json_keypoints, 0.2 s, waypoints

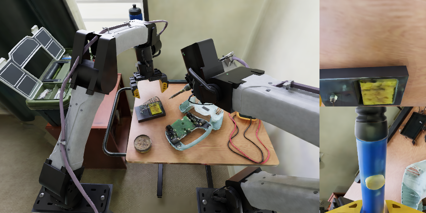R 318 -141 194, 81 -13 -56, -53 -57 -63, 15. L 389 36 58, -25 -10 -96, 34 -94 1, 91. Camera -103 -32 559, 64 4 -77, 4 -100 -2
{"right": {"points": [220.0, -125.4, 261.3, 327.0, -131.0, 204.4, 308.6, -151.1, 182.6]}, "left": {"points": [419.3, 48.5, 173.9, 407.7, -16.2, 59.2, 370.4, 88.5, 57.7]}}

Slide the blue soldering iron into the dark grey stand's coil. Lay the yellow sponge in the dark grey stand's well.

{"right": {"points": [222.0, -107.8, 257.5, 325.4, -123.9, 198.0, 314.5, -134.7, 185.3]}, "left": {"points": [405.3, 81.1, 227.7, 409.1, 6.8, 117.7, 367.4, 111.6, 104.2]}}
